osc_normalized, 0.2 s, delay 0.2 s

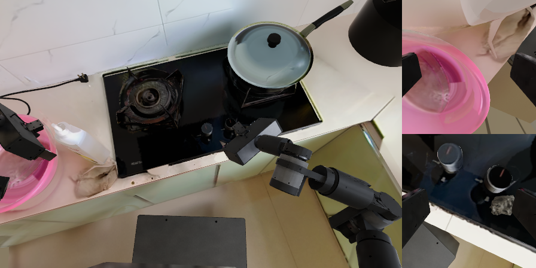R 452 -160 95, 44 37 -82, 66 -75 1, 78. L 370 413 185, -2 -1 -100, -67 -74 3, 86. Camera 159 -76 832, 37 3 -93, 3 -100 -2

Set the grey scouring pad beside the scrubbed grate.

[0.026, -0.052, -0.029, -0.007, 0.011, 0.011, -0.81, 0.000, 0.000, 0.000, 0.000, 0.000, 0.000, -1.00]
